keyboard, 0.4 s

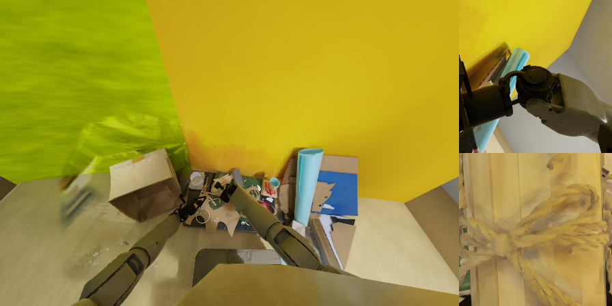R -22 983 359, -26 93 24, 50 -9 86, 67. L -154 830 267, 81 -38 44, -8 -83 -56, 89. Base. Camera 1033, 1 80 60, 100 -1 0

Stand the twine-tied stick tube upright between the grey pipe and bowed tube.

R> d8 r49 s1 q1 x7 L> d10 f6 w12 k6 e3
